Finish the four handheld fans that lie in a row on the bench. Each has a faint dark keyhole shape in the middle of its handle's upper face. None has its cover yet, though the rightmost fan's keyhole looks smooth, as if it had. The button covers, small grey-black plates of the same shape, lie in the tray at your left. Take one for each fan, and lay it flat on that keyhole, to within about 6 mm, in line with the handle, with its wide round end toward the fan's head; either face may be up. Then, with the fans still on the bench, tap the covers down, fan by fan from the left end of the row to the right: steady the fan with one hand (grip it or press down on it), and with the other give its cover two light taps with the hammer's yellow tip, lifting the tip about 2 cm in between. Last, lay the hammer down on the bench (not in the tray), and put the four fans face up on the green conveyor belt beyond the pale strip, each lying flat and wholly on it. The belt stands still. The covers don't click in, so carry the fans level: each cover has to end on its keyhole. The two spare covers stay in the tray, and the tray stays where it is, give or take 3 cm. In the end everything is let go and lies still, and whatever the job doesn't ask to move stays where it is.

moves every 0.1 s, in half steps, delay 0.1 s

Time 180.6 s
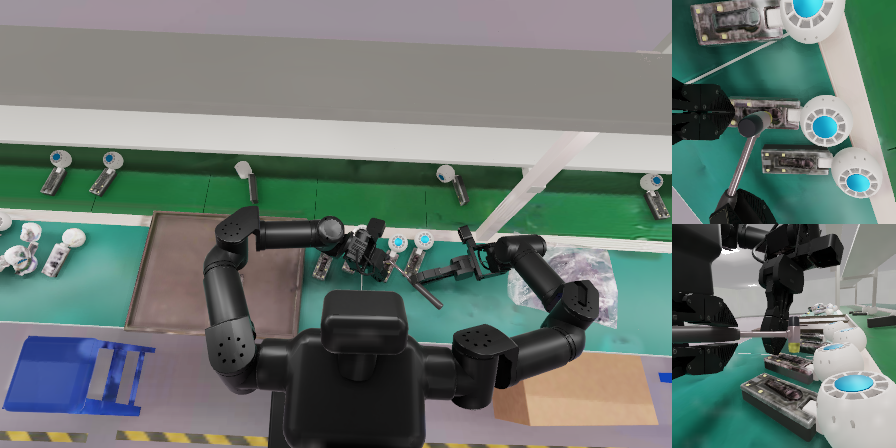C568 R557802323405521478522597498022e630734281 L534817330528595486585469458000e431736329

R503506499498500499490 L499504497
R503506499 L499504497
R501506498 L499504497
R501506498 L499504497
R501506498 L499504497
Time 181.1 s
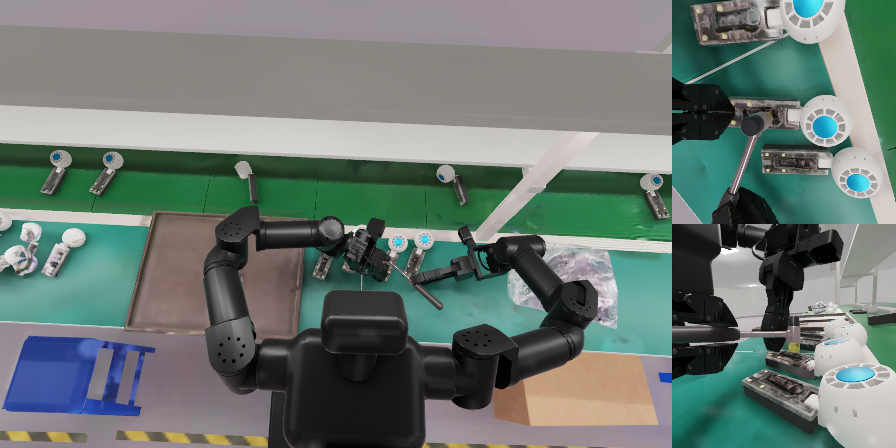C568 R557803323405521478523597498022e630735281 L534817330528595486585469458000e431736329

R501506498 L499504497
R502506496 L499504497
R503506497 L499504497
R503508497 L499504497
R503508497 L499504497
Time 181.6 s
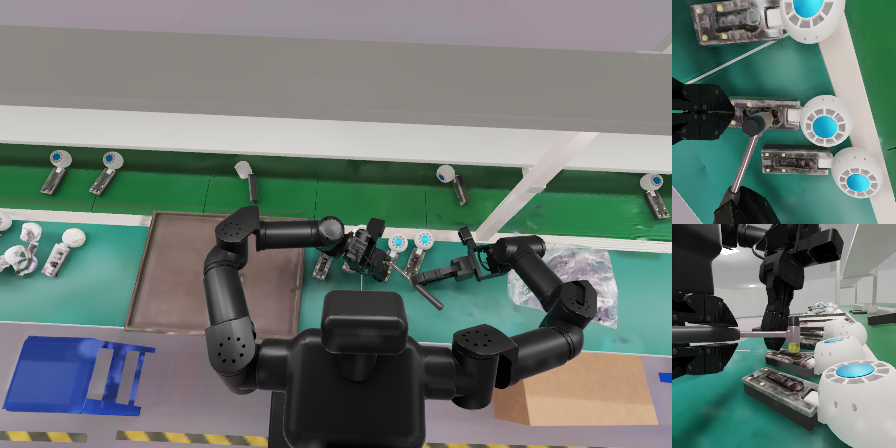C568 R558804323405521478522598498022e630735281 L534817330528595486585469458000e431736329

R500500500 L499504497
L499504497
L499504497
L499504497
R491480501 L499504497
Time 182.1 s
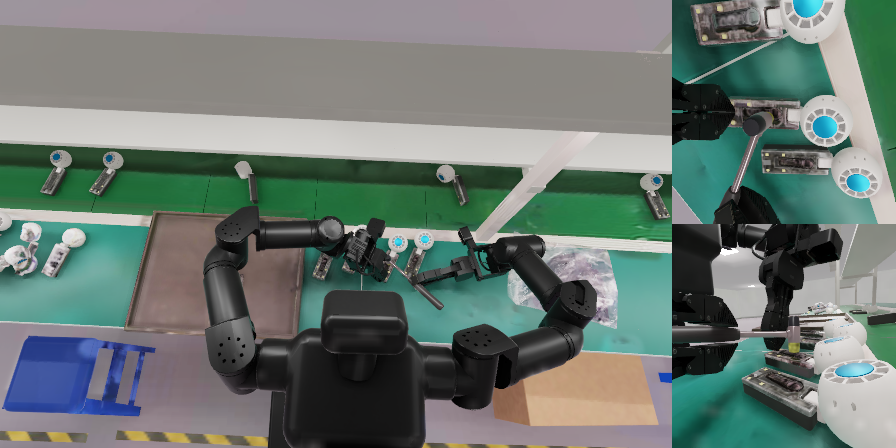C568 R558804323405521478522597497022e630735281 L534817330528595486585469458000e431736329

R483460504 L499504497
R487466505 L499504497
R497488503 L499504497
L499504497
L499504497
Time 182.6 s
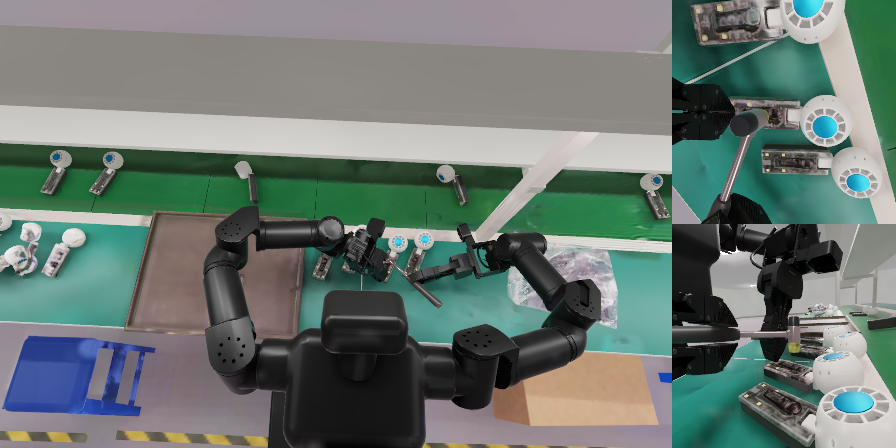C568 R555799323405522478523597497022e631733280 L534817330528595486585469458000e431736329

L499504497
L499504497
L499504497
L499504497
R513500499501506503490 L499500497
R525500497501510503490 L499496497
R532502496498512499490 L499492497
R526500495498512499490 L500488500
R528502496501512498490 L507482503499502493500
R530502495501512498490 L514478503495500487500
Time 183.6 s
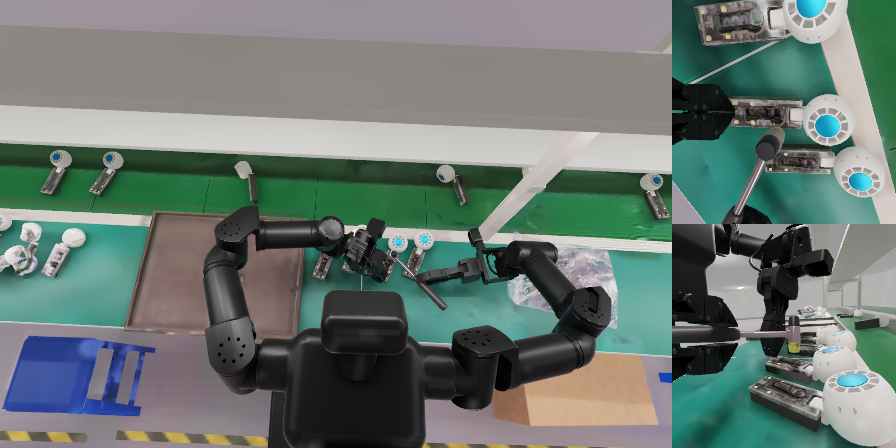C568 R562799323403521488521598496022e634729275 L534815329529595485584467457000e431736328

R530502495498512499490 L513478505493498484500
R528504494498512499490 L511480505493498486500
R526504495500510500490 L518490503493500486500
R526502494500510500490 L529496503493500486500
R526502495500512500490 L531500504493498486500
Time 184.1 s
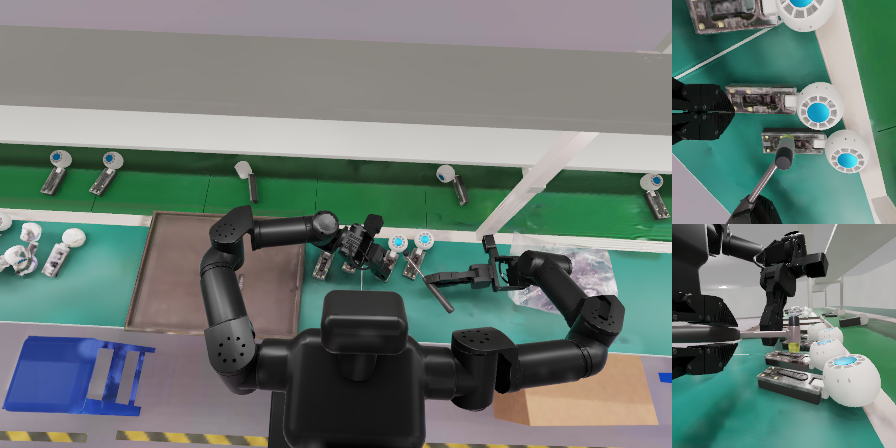C568 R568799323402521497521598494022e636725270 L538812330540590480580456460000e429737328

R528502494498512499490 L533498503493498486500
R519502495498508499490 L523500503496500490500
R508502497 L523500501496500490500e509520495
L530500501495500487500
L532498500493500486500
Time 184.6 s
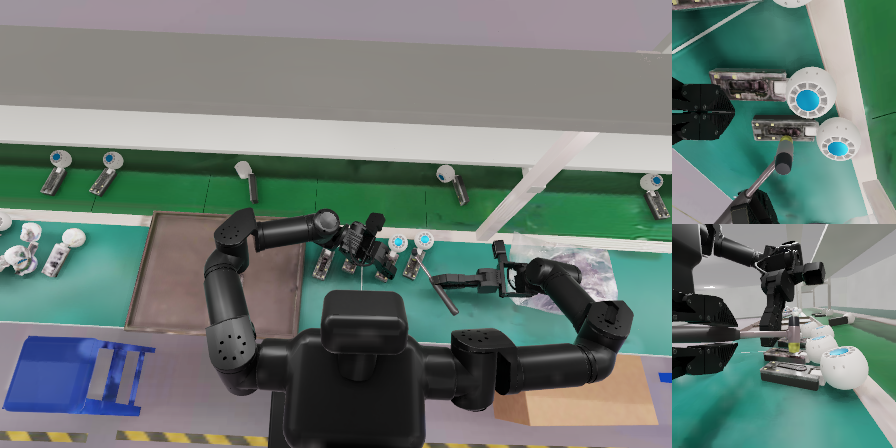C568 R573799322402522504521597492022e637722267 L545812331550583476574444463000e431740327

L530498501493498486500
L524498504494498489500
L522500500495500491500
L523498503496500490500
L521500502496500490500
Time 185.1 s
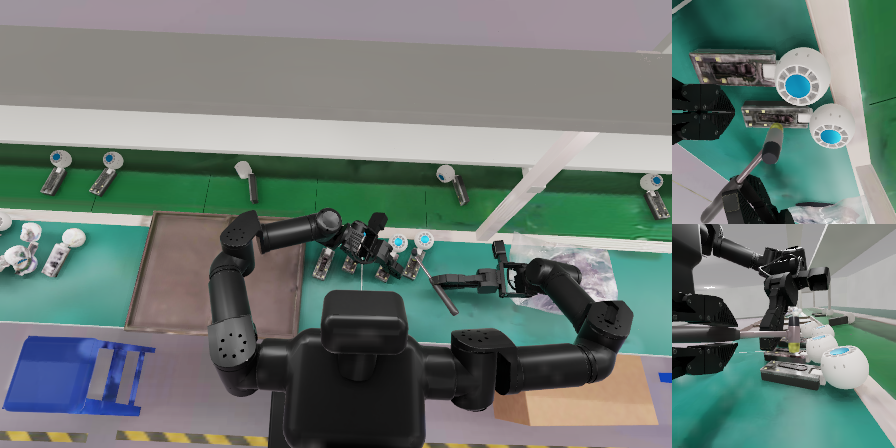C568 R573799322402522504521597492022e637722267 L551812331558576472569436466000e434743326

L519500501495500491500
L517498501497500492500
L516498502497500492500
L515498500496500494500
L511498500
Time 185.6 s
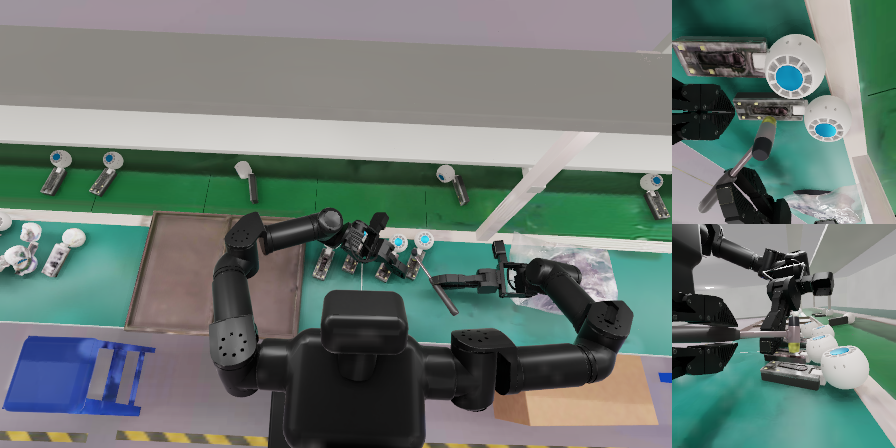C568 R573799322402522504521597492022e637722267 L554813331562572470565431469000e437745326

L509502499499500497500
L509504499500500496500e505514493
L507504499
L507502499497498497500
L509500499
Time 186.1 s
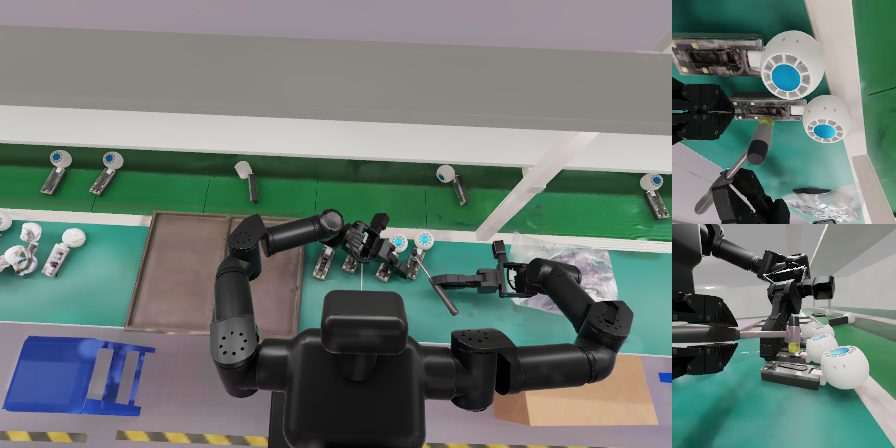C568 R573799322402522504521597492022e637722267 L556814332564571469564429469000e438747325

L506502500
L506500500
L504502500
L503502497
L503502499
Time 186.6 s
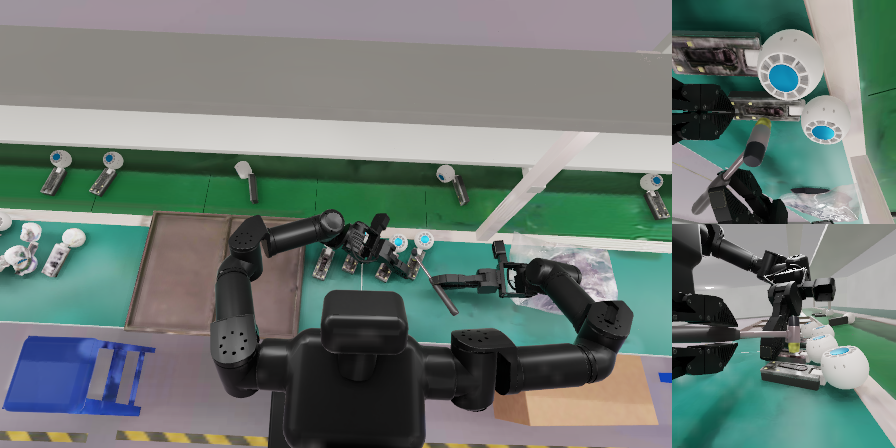C568 R573799322402522504521597492022e637722267 L556815332564570470563429470000e438748325

L503504499
L503504499
L502504496
L502504496
L502504496
